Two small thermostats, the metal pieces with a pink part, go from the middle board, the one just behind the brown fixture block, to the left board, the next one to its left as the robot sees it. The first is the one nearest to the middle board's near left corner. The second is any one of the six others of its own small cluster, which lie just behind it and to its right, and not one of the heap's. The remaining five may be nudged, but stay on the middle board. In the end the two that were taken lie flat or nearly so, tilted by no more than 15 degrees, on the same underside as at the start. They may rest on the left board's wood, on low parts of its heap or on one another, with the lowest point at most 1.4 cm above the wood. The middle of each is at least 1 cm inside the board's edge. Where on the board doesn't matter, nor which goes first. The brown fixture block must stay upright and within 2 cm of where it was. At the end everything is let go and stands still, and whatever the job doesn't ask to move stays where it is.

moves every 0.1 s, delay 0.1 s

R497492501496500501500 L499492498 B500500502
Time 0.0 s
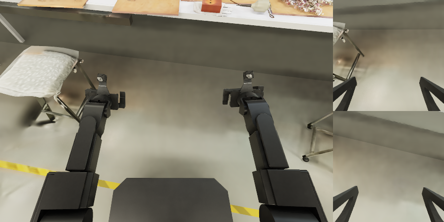C560 R575627352509552585599485499099e580605234 L438630349492554584599514500099e431605232

R492484503493501502500 L498485495
R488464509491501503491 L497469493
R484449515489500503492 L496461490
R482441519491500503490 L493456488
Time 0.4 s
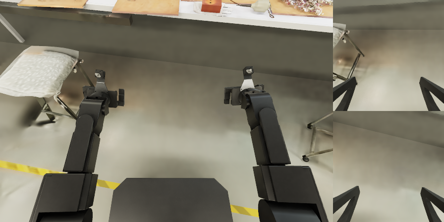C560 R574622351510570571599486500090e580604241 L438621347493555583599513500100e431605231

R480444517490500503494 L493453488
R478449514488500504491 L493453488
R476449515488500505494 L494453488
R477449515488500505491 L495454487
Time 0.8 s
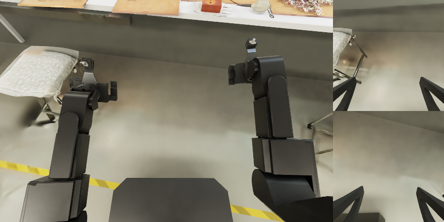C560 R570606354510583555599488501080e582597257 L436607343493555583599513500100e428605230

R478451514487499504494 L495452488
R503456506481498492491e615339585 L494451489
R506455504477501493494e567340576 L494450491503500501500
R502455503475503494491e528354563 L495447492504500501500
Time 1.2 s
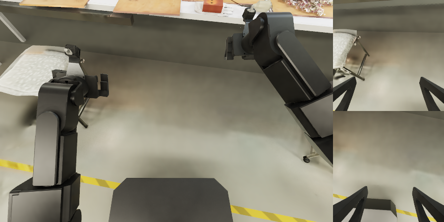C560 R558589359497591541600501505067e605566281 L435592337493557582599513500100e425604230

R504452507478504494494e503373548 L495447491504500501500
R507449514484504494491 L495450490504500501500
R500456513485503498494 L495452491504500501500
R495470511488502499494 L496461493503500500500
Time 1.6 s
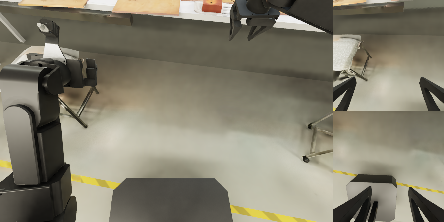C560 R556571359498599510600501503055e608522299 L434575333493556583599513500100e422602236

R493474512493501497500 L496468495503499500500
R494484507496501499500 L497482497e486492508
R500492507 L498491499e487494502
R499498503 L501497500
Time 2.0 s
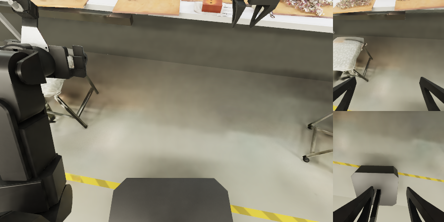C560 R554564361499600499600501501050e602507302 L432566331491554584599513502100e419600241

R498499502 L502499500
R497498502 L503499500
R497498502 L502499500
R497498501 L502499500
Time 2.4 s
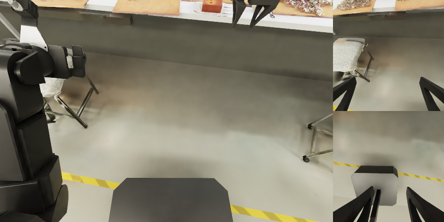C560 R554564361499600499600501501050e602507303 L432566331492554584599514501100e417599241

R499498501 L501498500
R500498501
hold
hold
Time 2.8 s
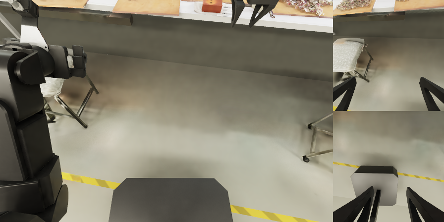C560 R554564362500600500600500501050e601507303 L432565331492554584599514501100e417599242

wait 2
B505501500
B510501500
B514502500
B518503500
B519503500
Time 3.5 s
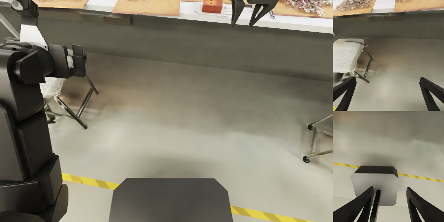C561 R553564357500600500600500500050e600506298 L432565327492554584599513500100e415598238

B520504500
B520504500
B520504500
B520503500
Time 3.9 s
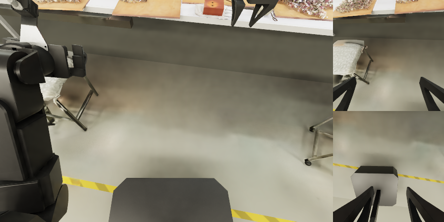C560 R554565359500600500600500500050e601507299 L433566329493554584599513500100e416600240

B520503500
B520503500
B520503500
B520504500
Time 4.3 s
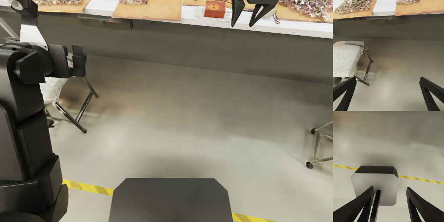C561 R552562360500600500600500502050e600505301 L431563328491554584599513502100e416597238

B520504500
B520504500
B520504500
B520503500
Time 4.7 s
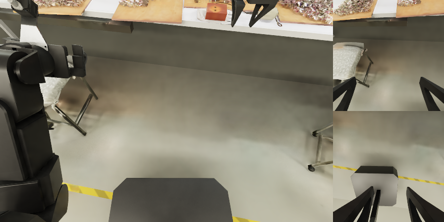C560 R554564360500600500600500499050e600507300 L432566331493554584599513499100e415599242

B520503500
B520503500
B520504500
B520504500
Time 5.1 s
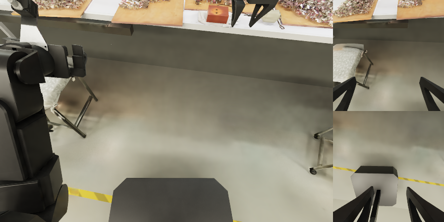C561 R557566358500600500600500500050e603509299 L435568330493554584599513500100e418601240

B520504500
B520504500
B520503500
B519503500
